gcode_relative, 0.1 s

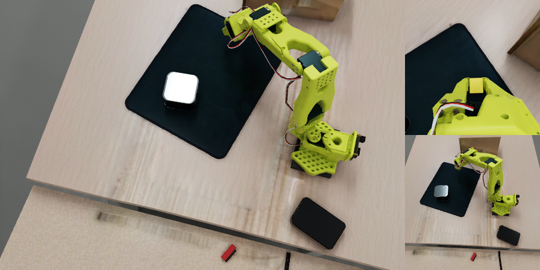R 210 -190 49, 35 -34 -87, -74 -67 -3, 17. Camera 130 296 825, 9 -30 -95, -96 -27 0

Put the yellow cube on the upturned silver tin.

G91 G1 X10.3 Y19.3 Z4.3 A0.0 B-0.1 C4.6 S2.7
